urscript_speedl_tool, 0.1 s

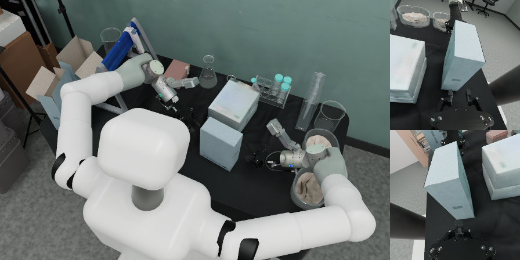R 196 1154 638, -79 53 31, 52 31 80, 0. L -4 1135 766, 61 54 -58, -51 -29 -81, 31. Camera 1255, 0 83 55, 100 0 0

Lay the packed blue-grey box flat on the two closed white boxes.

speedl(in_tool([0.000, 0.000, 0.000, 0.00, 0.00, 0.00]), a=5) # right
rq_move(255) # right
speedl(in_tool([-0.015, -0.010, 0.029, -0.03, 0.08, -0.03]), a=5) # left
rq_move(142) # left
